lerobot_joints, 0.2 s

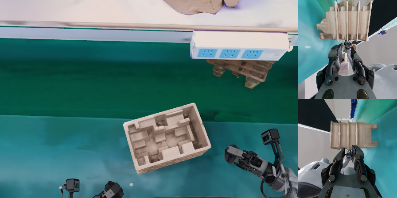R joints -97 -57 93 -80 34 -22 69, 344 -221 152, 48 88 0, 0 0 -100, 20. L joints 128 -86 -94 -103 -9 -35 -50, 222 122 152, 71 -70 0, 0 0 100, 20. Camera 190 25 1034, 34 1 -94, 3 -100 0
{"right_j1.pos": -96.6, "right_j2.pos": -57.2, "right_j3.pos": 92.6, "right_j4.pos": -80.5, "right_j5.pos": 34.1, "right_j6.pos": -21.8, "right_j7.pos": 69.3, "right_grip.pos": 16, "left_j1.pos": 127.8, "left_j2.pos": -86.1, "left_j3.pos": -94.1, "left_j4.pos": -102.6, "left_j5.pos": -9.1, "left_j6.pos": -34.9, "left_j7.pos": -50.0, "left_grip.pos": 17}

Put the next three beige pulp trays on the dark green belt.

{"right_j1.pos": -96.6, "right_j2.pos": -57.1, "right_j3.pos": 92.5, "right_j4.pos": -80.5, "right_j5.pos": 34.1, "right_j6.pos": -21.9, "right_j7.pos": 69.3, "right_grip.pos": 18, "left_j1.pos": 127.8, "left_j2.pos": -86.1, "left_j3.pos": -94.1, "left_j4.pos": -102.6, "left_j5.pos": -9.1, "left_j6.pos": -34.9, "left_j7.pos": -50.0, "left_grip.pos": 18}
